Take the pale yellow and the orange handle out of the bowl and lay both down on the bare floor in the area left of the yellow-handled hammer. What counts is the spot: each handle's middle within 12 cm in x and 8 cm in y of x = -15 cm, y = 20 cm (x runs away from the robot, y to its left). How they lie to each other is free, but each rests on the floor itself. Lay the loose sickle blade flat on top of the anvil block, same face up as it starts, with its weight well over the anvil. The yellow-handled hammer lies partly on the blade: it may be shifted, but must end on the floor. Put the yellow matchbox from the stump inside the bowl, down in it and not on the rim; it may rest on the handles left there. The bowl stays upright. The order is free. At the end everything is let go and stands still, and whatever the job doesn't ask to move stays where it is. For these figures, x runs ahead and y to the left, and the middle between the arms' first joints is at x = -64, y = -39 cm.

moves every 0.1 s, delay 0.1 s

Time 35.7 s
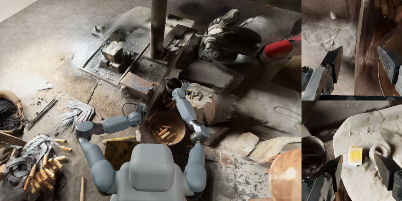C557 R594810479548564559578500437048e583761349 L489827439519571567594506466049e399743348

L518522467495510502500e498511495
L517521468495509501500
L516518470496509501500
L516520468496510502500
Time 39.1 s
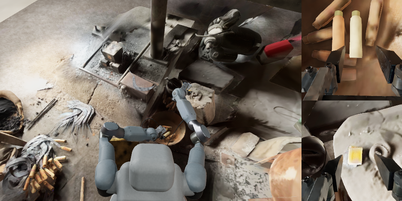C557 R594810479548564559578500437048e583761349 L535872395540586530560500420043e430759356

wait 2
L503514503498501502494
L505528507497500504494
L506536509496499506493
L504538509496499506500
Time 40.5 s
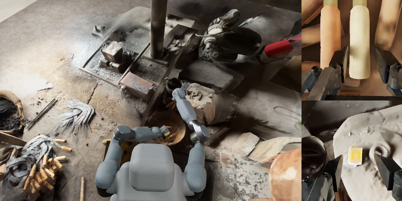C557 R594810479548564559578500437048e583761349 L540893400533591525560500420035e450768353

L501503500499500500465
L502499500500500499473
L501500500500500500473
L501500500500500500473
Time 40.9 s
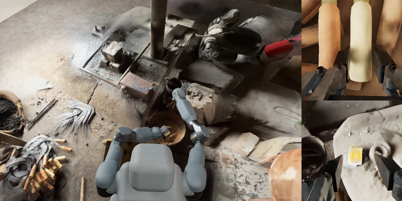C557 R594810479548564559578500437048e583761349 L540895400533591524560500420028e450770352

L499486498
L495473496
L489463499
L485460499
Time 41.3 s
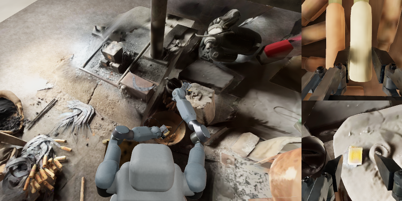C557 R594810479548564559578500437048e583761349 L537889400532592525560501420028e445767354

L475457501
L470454501
L467452502
L468452502
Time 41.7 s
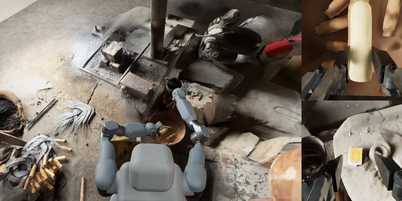C557 R594810479548564559578500437048e583761349 L526873401532592524560500420028e429757357

L475461502e471462503
L482469501e482464505
L490484499
L495495499
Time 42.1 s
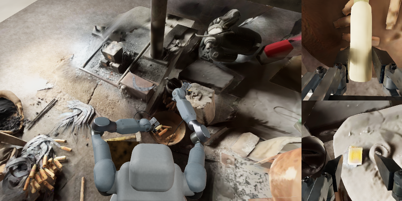C557 R594810479548564559578500437048e583761349 L516859403533591525560500420028e418744358

L500501497
hold
hold
hold
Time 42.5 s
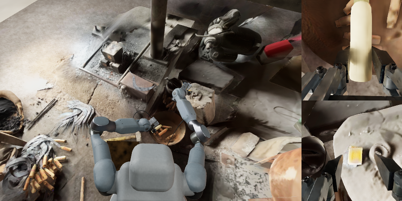C557 R594810479548564559578500437048e583761349 L515859402533591525560500420028e417743358

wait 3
L486499506500496500490
L472499511500493500490
L478499510501495500490
L481498510501495500490e494486501
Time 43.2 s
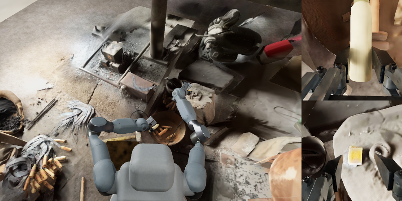C557 R594810479548564559578500437048e583761349 L509859405531591526564500423028e414742357

L475497511500494500490e492483500
L464498516501493501490
L464499515500492500490
L466500513500492500490
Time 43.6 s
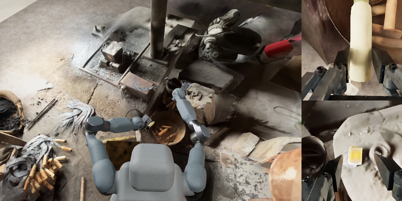C557 R594810479548564559578500437048e583761349 L499858409529591529570500429028e409738356

L467499514500492501490
L466499515500492501490e489490495
L464499515500492500490e489490495
L463499515501492501490
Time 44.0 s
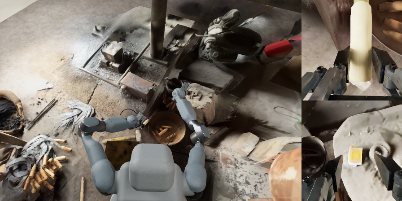C557 R594810479548564559578500437048e583761349 L486858414526591531578499437028e404736353

L462501512501491501490
L465502510500491500490
L464503509500492500490
L464503508500492500490
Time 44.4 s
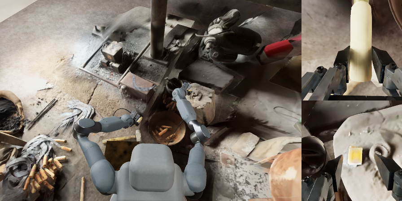C557 R594810479548564559578500437048e583761349 L472859419522591534585500447028e398735350

L462504505500491501490
L463506504500491501490
L464507501500491500490
L462508500500491500490
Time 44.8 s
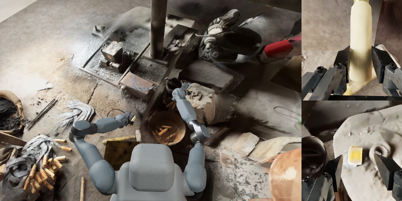C557 R594810479548564559578500437048e583761349 L458860421518591537590500457028e393735346

L462508499500491501490
L464509497500491501490
L464510495500491500490
L464510494500492500490
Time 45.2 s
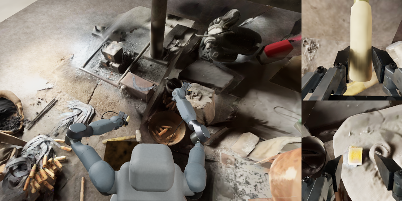C557 R594810479548564559578500437048e583761349 L444863421513591539595500468028e388735341

L464510493500492501490
L464511493500491501490
L465511493500492500490
L463511493500492500490e489508484
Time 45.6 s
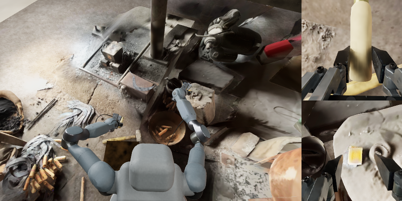C557 R594810479548564559578500437048e583761349 L431867419509591540598500479028e384736336

L462511492500491501490e489509483
L465510493500491501490
L467509495500491500490
L464509495500491500490
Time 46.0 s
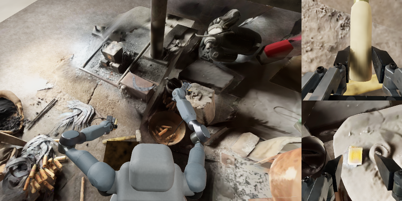C557 R594810479548564559578500437048e583761349 L417871416504591541600500491028e380739330

L464509495500492500490
L464509494500491500490
L464509494500491500490
L464509494500492501490e495509488
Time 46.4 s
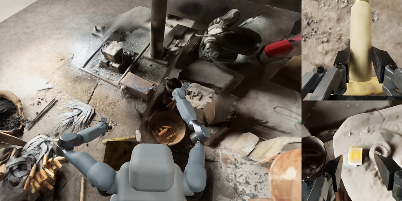C557 R594810479548564559578500437048e583761349 L404875414499591541600500502028e378740327

L464511495500491501490e496511488
L464513495500489500490
L465513495500490500490
L464514497500492501490
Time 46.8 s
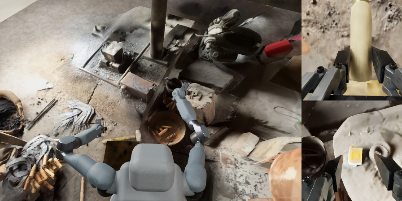C557 R594810479548564559578500437048e583761349 L390880412494592540599500515028e376743324

L464516498500493501490
L467517499501494501490
L468520499501494501490
L469523500500494500490
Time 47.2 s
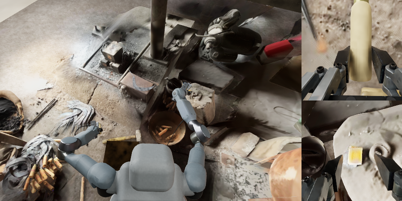C557 R594810479548564559578500437048e583761349 L378886411490591540597500524028e378747324

L473520501500495500490
L478517501500496501490e509519501
L484516500500496501490e509519501
L492516500
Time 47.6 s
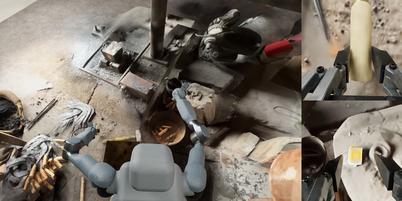C557 R594810479548564559578500437048e583761349 L369894411488591539596500529028e382754325

L494515500
L496514501
L497514501
L498508501500500501514
